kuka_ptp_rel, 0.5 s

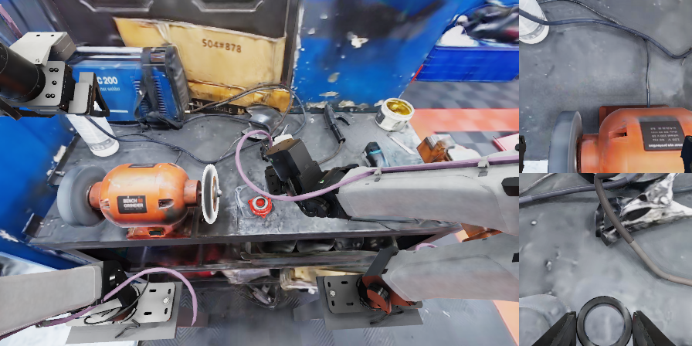R joints 43 80 29 5 24 19, 288 -79 89, 74 15 -66, 24 -97 5, 31. L joints 12 74 90 -79 6 11, 271 300 303, 45 -1 -90, -1 -100 1, 90. Camera -50 0 563, 57 -5 -82, -4 -100 3

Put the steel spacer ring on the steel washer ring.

R: PTP_REL {A1 3.23, A2 -6.30, A3 -11.78, A4 5.87, A5 -6.96, A6 -4.87}
R: GRIP(20.2)
